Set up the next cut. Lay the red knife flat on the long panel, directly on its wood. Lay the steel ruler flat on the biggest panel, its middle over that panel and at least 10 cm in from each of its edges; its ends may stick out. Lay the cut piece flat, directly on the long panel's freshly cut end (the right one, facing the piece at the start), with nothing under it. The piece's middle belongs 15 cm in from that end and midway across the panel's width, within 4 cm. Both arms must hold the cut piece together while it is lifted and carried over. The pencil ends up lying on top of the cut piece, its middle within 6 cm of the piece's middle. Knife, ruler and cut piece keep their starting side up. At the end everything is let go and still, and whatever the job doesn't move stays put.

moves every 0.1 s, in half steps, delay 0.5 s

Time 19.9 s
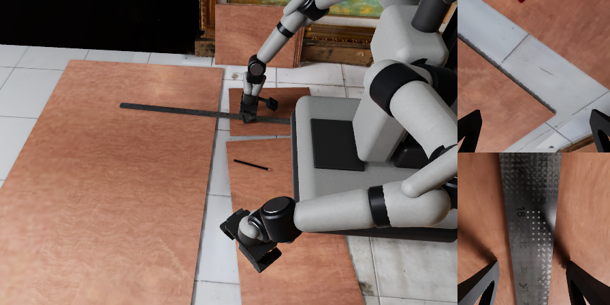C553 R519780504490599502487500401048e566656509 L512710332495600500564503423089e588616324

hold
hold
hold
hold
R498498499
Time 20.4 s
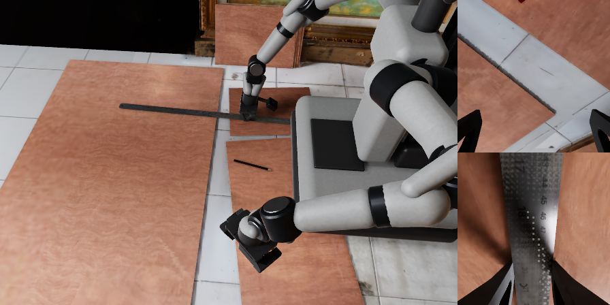C553 R519780504490599501488500401030e566656508 L512710332495600500564503423089e588616324

R500496500
R494496493498494499490
R486498491500488500490
R481498488500486500490
R479498481500484500490
R480498480498484499490
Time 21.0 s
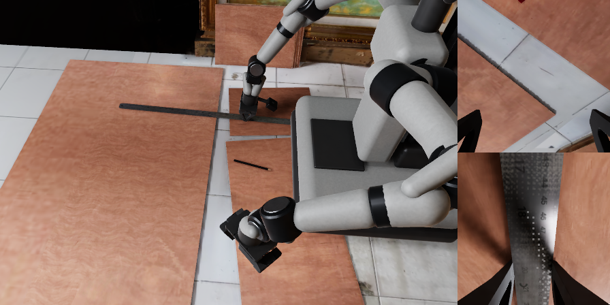C553 R519780503489599502488500401030e565656508 L512710332495600500564503423089e588616324

R481498478498484499490
R481498478498486499490
R481498478499486497490
R479498477499486497490
R480498480498486499490
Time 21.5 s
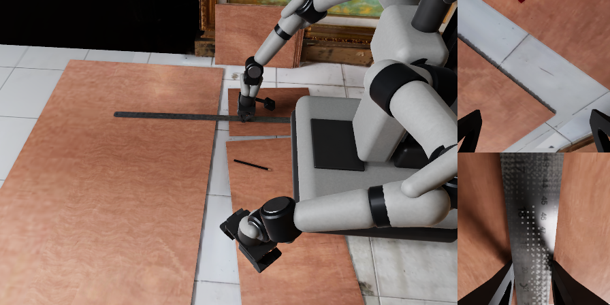C553 R516780502489599501497501400030e564657506 L512710332495600500564503423089e588616324

R490498488498492499490
R493498491501494498490
R489498494501492498490
R487498489500490500490
R488498487498492499490
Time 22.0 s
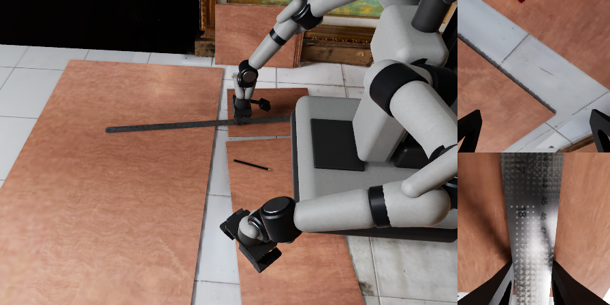C553 R511779498489599500510501401030e560659500 L512710332495600500564503423089e588616324

R489498489498492499490
R488498491501492498490
R491498490501494498490
R495498492498498499525
R500498496498500499525
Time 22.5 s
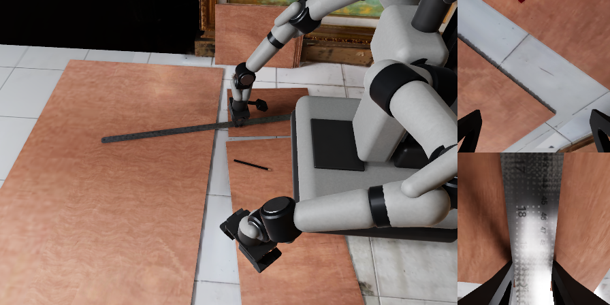C553 R509780495489599499518501402030e559660497 L512710332495600500564503423089e588616324

R500498504501500498518
R502498505
R500498504
hold
hold
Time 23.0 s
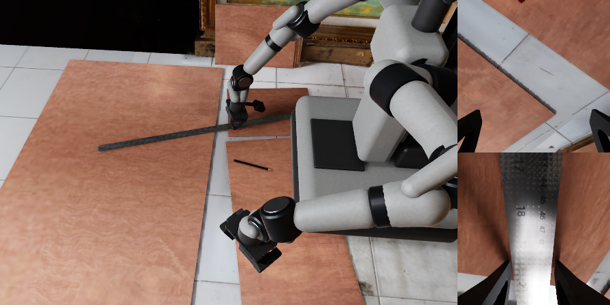C553 R507779493489599498523500403043e557660494 L512710332495600500564503423089e588616324

hold
hold
hold
hold
hold
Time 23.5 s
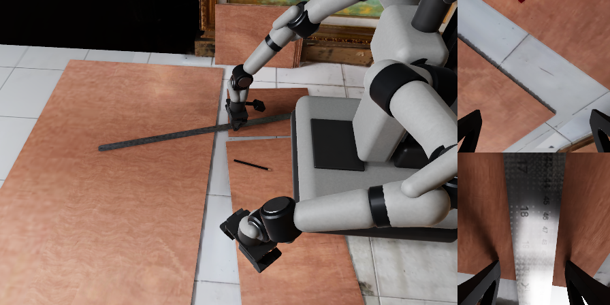C553 R507779494489599498523501403053e557660494 L512710332495600500564503423089e588616324

R502486501
R503472499
R521440508499500502500
R542420524500502504500
R557442541502504505500
R563472547504504506500
R578494536
R558500517
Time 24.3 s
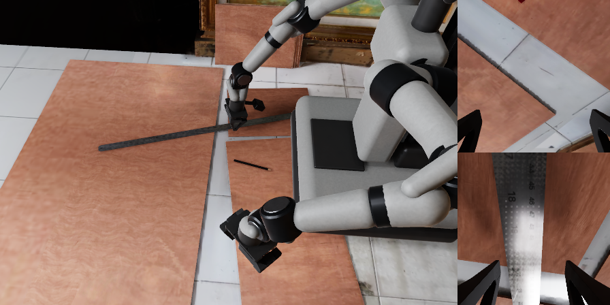C553 R507775490489599496524499403053e558656497 L512710332495600500564503423089e588616324

R549498518501502503500
R556498521
R583502525500502500500
R557504526e534492528
R550502521501502503500e535492526
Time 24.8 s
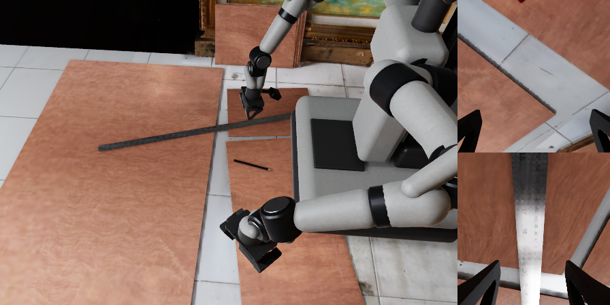C553 R523766496488599496524499403053e568642513 L512710332495600500564503423089e588616324

R561500519
R584502521
R558502522
R551500519501502503500
R563500515
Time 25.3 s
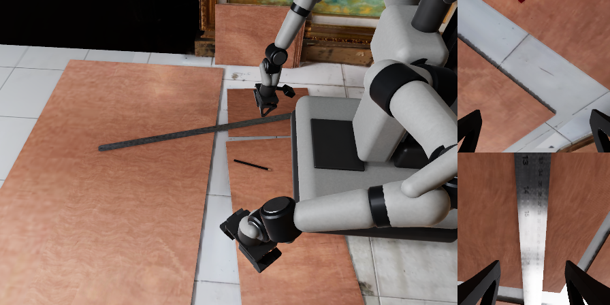C553 R533765500483598496524500403053e575638519 L512710332495600500564503423089e588616324

R588502522500502500500
R561504521
R555502514499504502500
R563500513
R587500520500502500500
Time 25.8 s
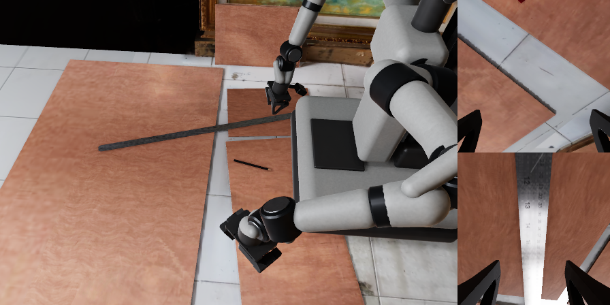C553 R546765502481598495524500403053e581636523 L512710332495600500564503423089e588616324

R564502518
R553500512e537498514
R560498512500500504500e545498517
R588502521
R572504519
